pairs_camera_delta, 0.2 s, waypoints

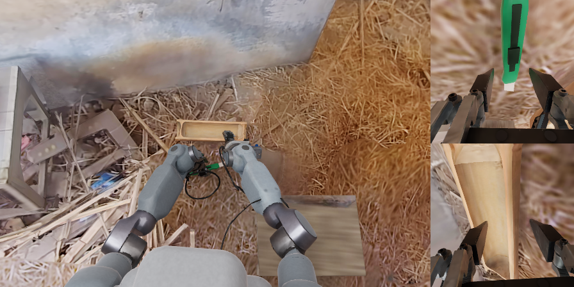R 33 -15 1613, -22 -23 95, -6 97 22, 56. L -28 98 1595, 30 16 94, -31 -92 25, 44. Camera 1553, 1 -35 -94

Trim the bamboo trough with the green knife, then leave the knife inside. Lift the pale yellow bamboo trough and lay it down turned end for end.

R: position x=-2 y=+3 z=+16 rotation rx=+0.5 ry=+0.4 rz=-0.2 grip=-1 | L: position x=-1 y=+2 z=+11 rotation rx=+0.5 ry=-0.6 rz=+0.1 grip=-1
